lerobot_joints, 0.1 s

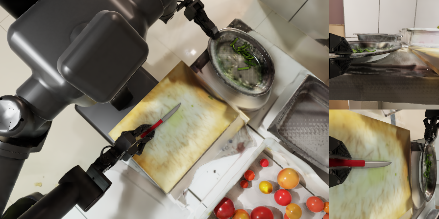R joints 88 -115 -33 -137 -40 2 -4, 184 -34 31, 7 78 -62, 100 -9 0, 15. L joints 85 39 16 -106 -51 -6 57, 105 431 29, 98 -5 -21, -21 -3 -98, 8. Camera 284 -56 1014, -12 12 -99, 72 69 0
{"right_j1.pos": 88.1, "right_j2.pos": -115.0, "right_j3.pos": -32.9, "right_j4.pos": -136.5, "right_j5.pos": -39.8, "right_j6.pos": 2.0, "right_j7.pos": -3.6, "right_grip.pos": 15, "left_j1.pos": 85.5, "left_j2.pos": 38.8, "left_j3.pos": 16.0, "left_j4.pos": -105.5, "left_j5.pos": -50.7, "left_j6.pos": -5.7, "left_j7.pos": 57.2, "left_grip.pos": 8}

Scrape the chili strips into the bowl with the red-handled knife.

{"right_j1.pos": 87.9, "right_j2.pos": -115.3, "right_j3.pos": -33.2, "right_j4.pos": -136.8, "right_j5.pos": -40.3, "right_j6.pos": 2.8, "right_j7.pos": -3.8, "right_grip.pos": 28, "left_j1.pos": 85.7, "left_j2.pos": 38.7, "left_j3.pos": 16.1, "left_j4.pos": -105.6, "left_j5.pos": -50.8, "left_j6.pos": -5.8, "left_j7.pos": 57.3, "left_grip.pos": 20}
